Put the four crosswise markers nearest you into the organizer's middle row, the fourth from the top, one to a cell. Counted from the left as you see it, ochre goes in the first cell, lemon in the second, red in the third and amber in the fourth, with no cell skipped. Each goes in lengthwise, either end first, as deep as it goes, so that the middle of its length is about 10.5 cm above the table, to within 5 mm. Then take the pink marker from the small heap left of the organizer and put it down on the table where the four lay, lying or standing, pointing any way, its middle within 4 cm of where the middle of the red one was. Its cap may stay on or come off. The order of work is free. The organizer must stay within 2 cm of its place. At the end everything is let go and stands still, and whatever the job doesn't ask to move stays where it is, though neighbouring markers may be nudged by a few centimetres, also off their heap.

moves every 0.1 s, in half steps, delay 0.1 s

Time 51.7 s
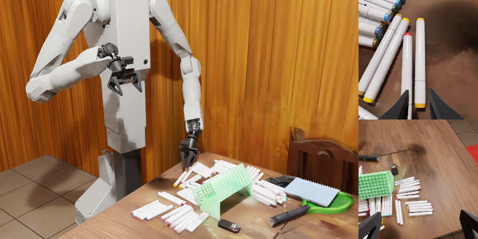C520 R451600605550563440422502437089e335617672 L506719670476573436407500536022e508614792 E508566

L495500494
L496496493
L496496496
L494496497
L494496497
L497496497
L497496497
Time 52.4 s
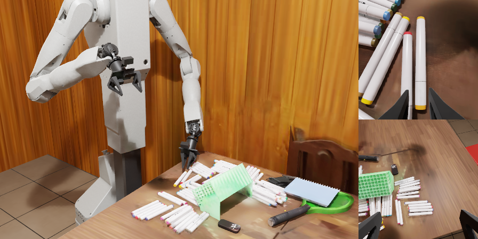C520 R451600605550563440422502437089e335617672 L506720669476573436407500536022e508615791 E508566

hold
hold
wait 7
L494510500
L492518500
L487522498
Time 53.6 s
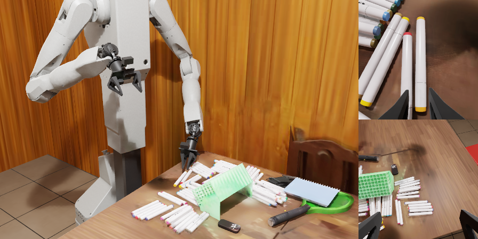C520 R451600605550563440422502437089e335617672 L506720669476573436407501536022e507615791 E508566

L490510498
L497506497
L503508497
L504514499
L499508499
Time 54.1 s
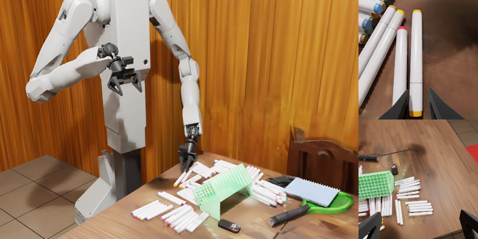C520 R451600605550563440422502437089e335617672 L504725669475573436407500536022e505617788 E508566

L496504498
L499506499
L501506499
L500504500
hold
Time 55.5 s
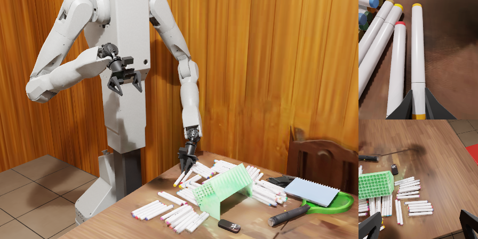C520 R451600605550563440422502437089e335617672 L504728669475573436407500536013e505617787 E508566

L500496500500500500487
L500496500500500500487
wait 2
L494462503
L490428507501498501490
L492424512498486510490
L513444523499472517490
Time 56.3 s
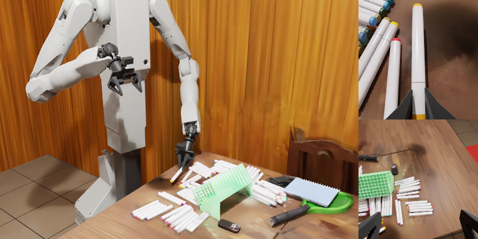C520 R451600605550563440422502437089e335617672 L501719668474571435406499535013e505616790 E508566

L516470529502466520490
L502480528501468521490
L499480517501468521490
L495478510500468524490
L499472501500468524490
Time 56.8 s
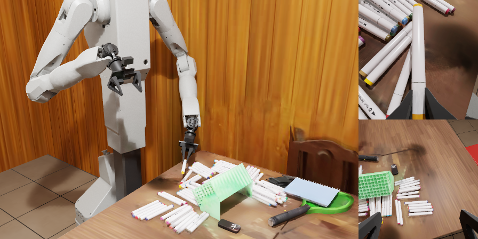C520 R451600605550563440422502437089e335617672 L506712672483568429402482507013e501614801 E508566

L501470499499470523490
L500468497499470523490
L500470497499468525490
L495468494500468527490
L495466491500470527490
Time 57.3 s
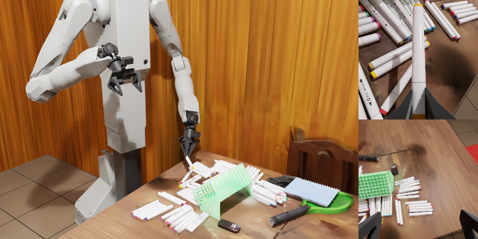C520 R451600605550563440422502437089e335617672 L509705672490565424410462479013e492615804 E508566

L498462486500472527490
L502462485500470527490
L503460483500470527490
L501460480499472528490
L499458479499474528490
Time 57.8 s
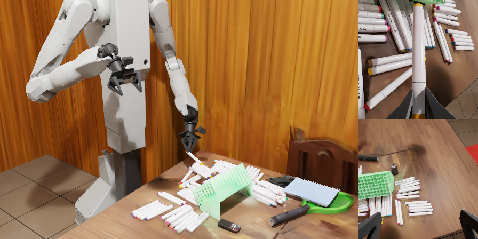C520 R451600605550563440422502437089e335617672 L511696668496564423430443457013e482618805 E508566

L507458478500474530490
L508454476499474531490
L508454473499474531490
L508454471499476531490
L508454471497476532490
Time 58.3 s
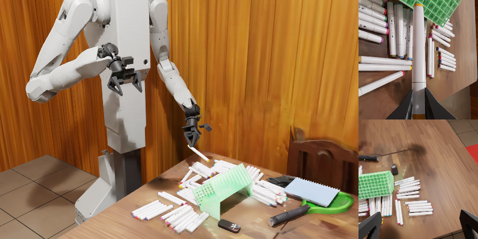C520 R451600605550563440422502437089e335617672 L514687664497564423459429443013e470621799 E508566

L514452471497478532490
L515454469499480534490
L517454468497482535490
L520452465494480535490e496508460
L520454468496482534490e508506468
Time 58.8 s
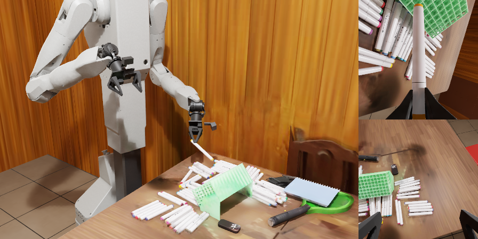C520 R451600605550563440422502437089e335617672 L518679659493563423491423437013e461625789 E508566

L526458476497484532490
L532460476497482532490
L528460471496482534490
L524464467497482535490e520504465
L528466469497482535490e525502468
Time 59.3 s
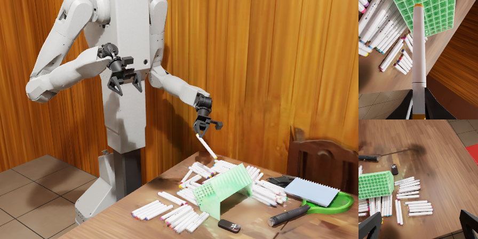C520 R451600605550563440422502437089e335617672 L523669652486557419529424441013e462627779 E508566

L542474475500482533490
L545478472500480533490
L530496462499488523490
L514510457500496511490
L508518465
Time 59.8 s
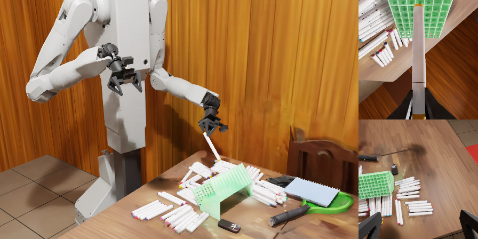C520 R451600605550563440422502437089e335617672 L531666645483553417554435447013e466629769 E508566

L510512472500500503490
L506506480
L506506486
L503508489500502500490
L502510490501504499490
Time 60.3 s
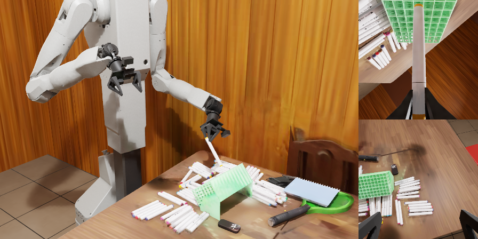C520 R451600605550563440422502437089e335617672 L533670640482553417556436447013e468629763 E508566

L503506489
L506504492500502497490
L505504493500502497490
L503506494
L502502496
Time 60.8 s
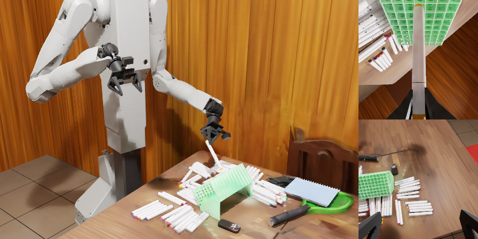C520 R451600605550563440422502437089e335617672 L533672638481554418554436445013e470629761 E508566

L504498499
L503496500
L503496500
L503496500
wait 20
L501500499500502497490
L504504496
L506506495500504497490
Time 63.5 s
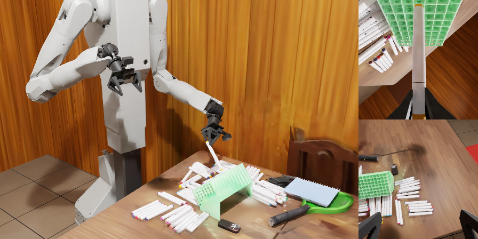C520 R451600605550562440422502437089e335617672 L533673637481554418553436445013e471629761 E508566

L506504495
L504502496
L506502497501500499490
hold
hold
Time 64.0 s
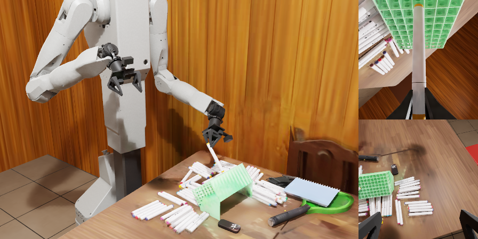C520 R451600605550562440422502437089e335617672 L534675636480555419551435444013e473629759 E508566

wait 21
L500496500
hold
L500500500
L501502499501502499490
L503504497
L503502494500502497490
L503502494
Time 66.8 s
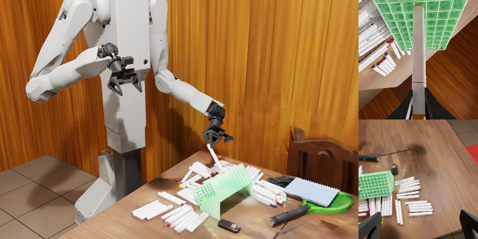C520 R451600605550562440422502437089e335617672 L535676636480556419550435443013e474629759 E508566

L502502496499504499490
hold
L503498497e498498491
L500496497e493498493
L497496497
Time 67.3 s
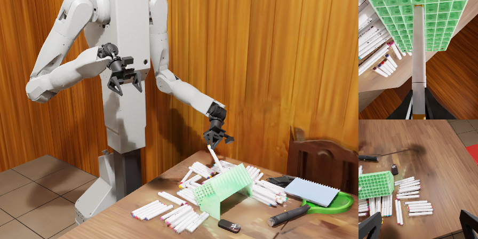C520 R451600605550562440422502437089e335617671 L536677636479556420548434442013e475628758 E508566

L496496496
L497496497
L497496497
L497496497
L499496499
L500496500
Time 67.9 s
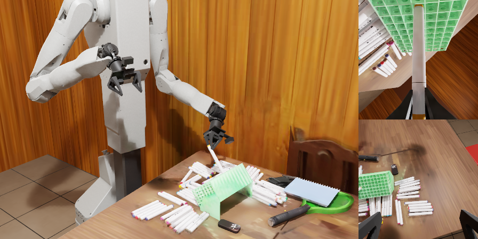C520 R451600605550562440422502437089e335617671 L535677636479556420548434442013e475628757 E508566

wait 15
L510514490501502499490
L521530481503504497490
L532540473503504497490
L531536471503506497490
L529534479504506499490
L523520487
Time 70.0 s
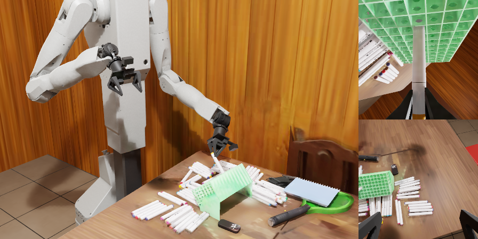C520 R451600605550562440422502437089e335617671 L540685631477557421546435440013e481627751 E508566

L520516489503502497490
L516516491
L513518491503502497490
L514510492
L513508493
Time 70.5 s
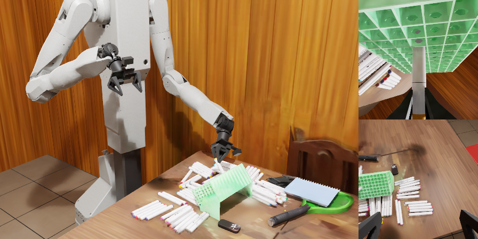C520 R451600605550562440422502437089e335617671 L543690627476559422544435438013e486626745 E508566

L512508495501502499490
L510510496
L513508493
L510504496
L506500500
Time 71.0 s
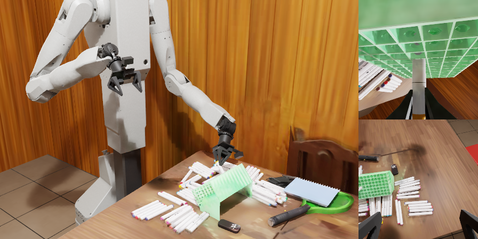C520 R451600605550562440422502437089e335617671 L545693626476559423543436437013e488625743 E508566

L504498502
L504498502
L504498502
L504498502
L504496502
L504496502e510496507
hold
L504496502
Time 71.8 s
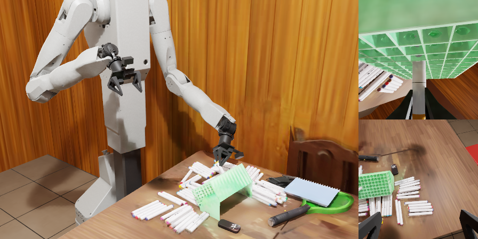C520 R451600605550562440422502437089e335617671 L545693626475560424542435436013e490624743 E508566

hold
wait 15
L499500501500502500514
L497502503500502500510
L504482531499500496509
L509460557495500491500
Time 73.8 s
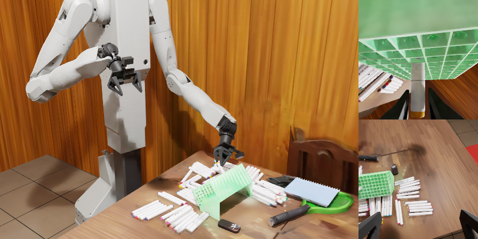C520 R451600605550562440422502437089e335617671 L546693626476560423542435436022e490624745 E508566

L500472562487500480500
L494500555484498471500
L477518543484500468500
L468518533481502468500e487500575
L468514524481502468500e493496569
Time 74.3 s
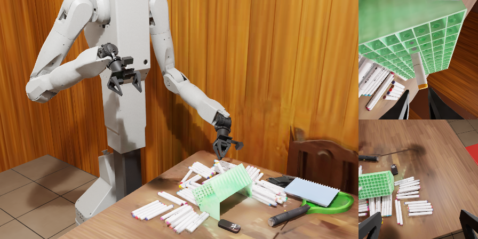C520 R451600605550562440422502438089e335617672 L546688636489551415527419448022e485627760 E508566

L480516532484500465500
L493514534484498465500
L481512529483502467500
L472514526483504467500
R499496499 L475516529483504467500
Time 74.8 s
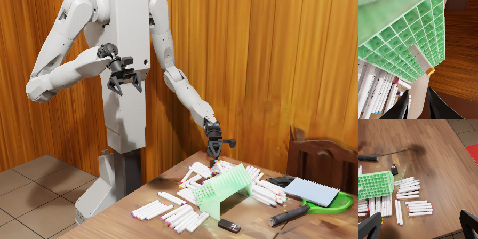C520 R451600605550562440422502438089e335617672 L542690640503535406499406465022e484626773 E508566

L478522532486504467500
L480522532487504466500
L478518532487506466500
L476516530487508466500
L478518532489510464500
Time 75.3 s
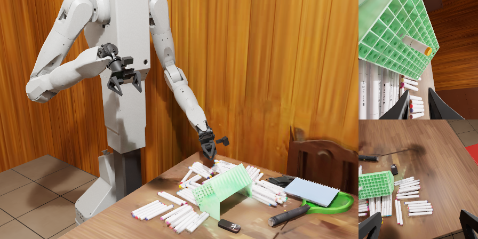C520 R451600605550562440422502438089e335617672 L536692646507518402468407480022e483626778 E508566

L478520532491510464500
L476518530494512464500
L476516530494512464500
L476518530497514465500
L476518530500516465500
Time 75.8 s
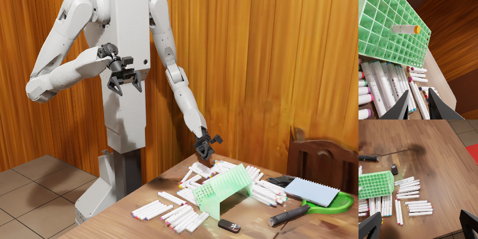C520 R451600605550562440422502437089e335617672 L530696652502508400438422492022e486625781 E508566

L476516530503518465500
L481514529507520466500
L481514529511520468500
L482512528514520468500
L482506525515520469500
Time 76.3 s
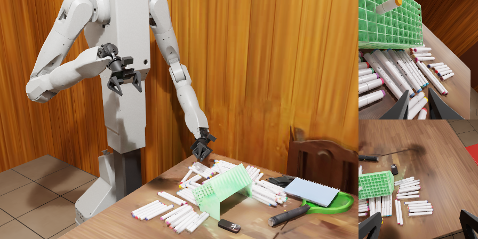C520 R451600605550562440422502437089e335617672 L524701659489515402417444501022e491622786 E508566

L481506526519522471500
L481508526522522474500
L482510528525520474500
L482510525525520474500
L479506525522522474500
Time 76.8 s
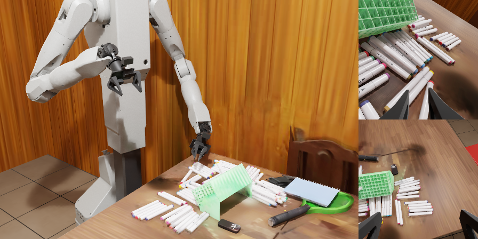C520 R451600605550562440422502437089e335617672 L520704664479537410406466508022e499617793 E508566

L481508523522522474500
L486506521522520474500
L487506518521520472500
L487508518519522471500
L484516521518522472500
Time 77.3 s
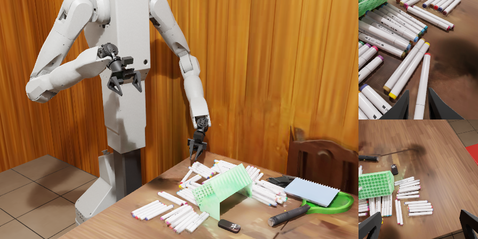C520 R451600605550562440422502437089e335617672 L515708670474559423403486521022e507613798 E508566

L485520519518522472500
L491524514513514482500
L496522501506506492500
L499520499
L500520500502502496500
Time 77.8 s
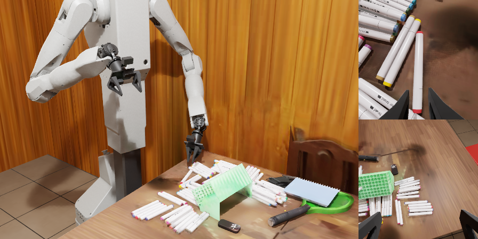C520 R451600605550562440422502437089e335617672 L513714674476571434405498532022e510611797 E508566

L489516500
L490516498501502499500
L493514498
L493508498
L494506497
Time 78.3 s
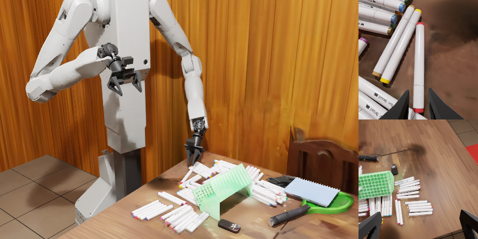C520 R451600605550562440422502437089e335617672 L513718674477572435406500534022e510612795 E508566

L496508498
L496506498
L493502498
L493498498
L493498498
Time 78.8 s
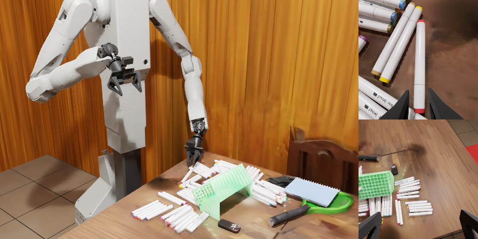C520 R451600605550562440422502437089e335617672 L513719674477572435406500533022e509613794 E508566

L494498500
L496498498
hold
hold
hold
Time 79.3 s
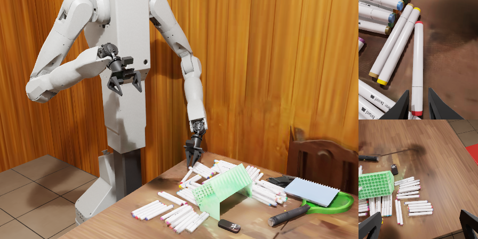C520 R451600605550562440422502437089e335617672 L512719674476572435406500534022e509613794 E508566

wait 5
L501510501501502499500
L504520502
L506522500500502500500
L503510497
L500506497
L500508497
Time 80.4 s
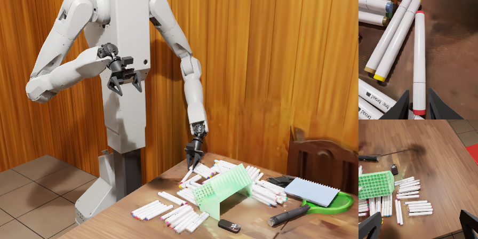C520 R451600605550562440422502437089e335617672 L513724674476573436406500535022e508614791 E508566

L499512499
L497506497
L497504497
L500504497
L501504499
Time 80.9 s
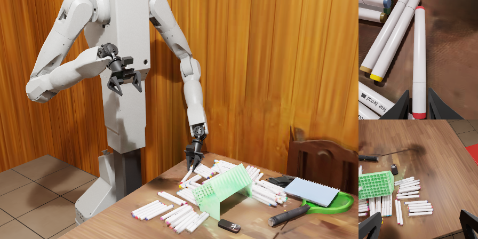C520 R451600605550562440422502437089e335617672 L513726674476572435406500535022e507615790 E508566

L501506501
L500504503
L501502504
L503502506
L503502506
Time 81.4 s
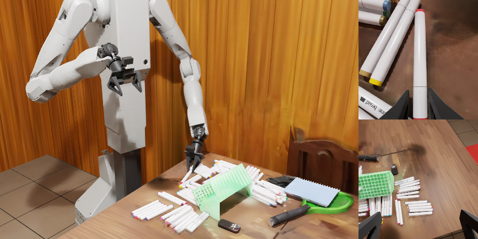C520 R451600605550562440422502437089e335617672 L513727673475572435406500535022e507616789 E508566

L500502506
L501502504
L501502504
L503500503
L501500504
L501500507
L502500511
L502502511
L498504510
L498506510
L500506508
L501506510
L502506511
L502506511
L502506511
L502506511
L502506511
L502506511
L502506511
L502506511
L502506511
L503484509
L503464506
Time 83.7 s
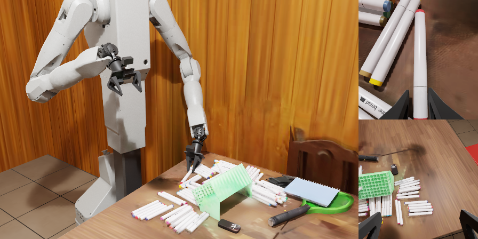C520 R451600605550562440422502437089e335617672 L513727673476571434406500535022e507615789 E508566

L500452503
L500450497
L502464493
L502478493
L499488496
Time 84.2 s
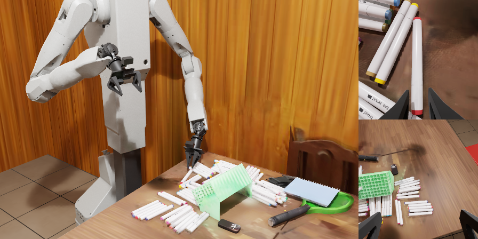C520 R451600605550562440422502437089e335617672 L512721674476573436407500536022e510613793 E508566

L499488496
L500490497
L502492496
L501494499
L500494500
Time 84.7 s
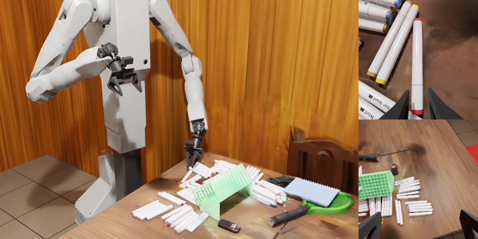C520 R451600605550562440422502437089e335617672 L512720674476573436407500536022e510613793 E508566

L501496499
L500496497
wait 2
L500510500
L503520500
L504520499
L500514494
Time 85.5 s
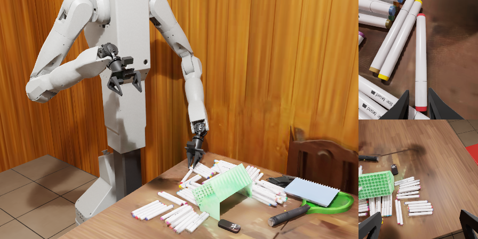C520 R451600605550562440422502437089e335617672 L514722675476573436406500535022e509613792 E508566

L495512494
L494514497
L493510498
L494508497
L496506496
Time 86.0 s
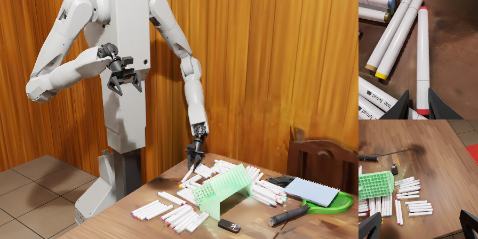C520 R451600605550562440422502437089e335617672 L514725674476573436406500534022e508615790 E508566

L497506497
L497506500
L496504501
L497502500
L496502501
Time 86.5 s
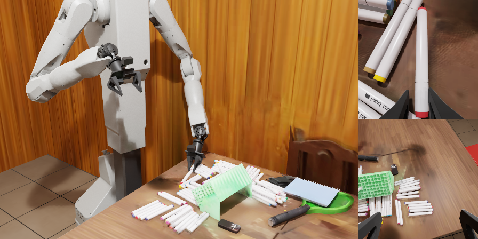C520 R451600605550562440422502437089e335617672 L514726674476572435406500535022e508615789 E508566

hold
hold
hold
hold
hold
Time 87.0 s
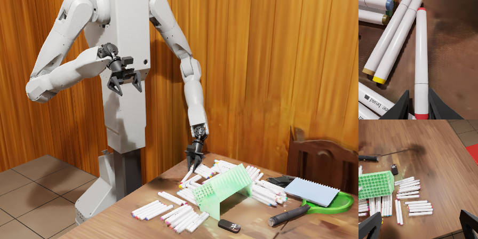C520 R451600605550562440422502437089e335617672 L514726673476572435406500535022e508615789 E508566

hold
L499498501
L497498503
L497502503
L497506503
L496506504
L497506506
L500506508
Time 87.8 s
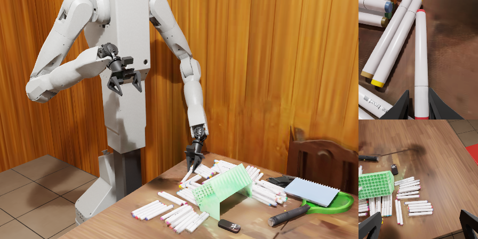C520 R451600605550562440422502437089e335617672 L513726673476571434406500535022e508616788 E508566

L501506510
L501504510
L501504510
L502504511
L501504510
L501504510
L500504508
L501504510
L500504508
L501504510
L501504513
L499504517
L498506515
L495508515
L498510515
